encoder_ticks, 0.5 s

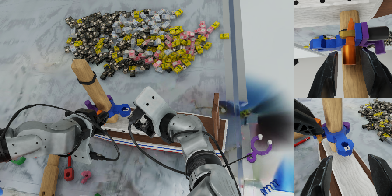R joints -39 -14 35 51 23 -16 36, 354 7 124, 48 81 -33, 86 -51 0, 43. L joints -54 50 -75 -6 88 -13 -52, 342 97 127, 71 -6 -70, 14 99 6, 25. Camera 0 -198 717, 53 25 -81, 14 -97 -21
1602,1887,2447,2627,2310,1869,2453,43,1437,2617,1200,1975,3048,1900,1461,25

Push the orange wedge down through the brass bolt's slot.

1602,1887,2447,2627,2310,1869,2453,44,1402,2617,1224,1974,2972,1860,1428,27
